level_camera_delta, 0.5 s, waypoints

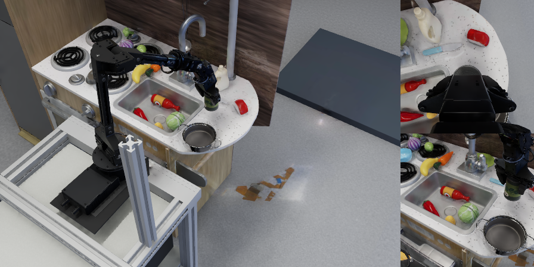R 28 861 929, 26 94 22, 65 0 -76, 43. Camera 963, 0 74 67, 100 0 0

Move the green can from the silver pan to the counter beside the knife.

R508533530499494502457
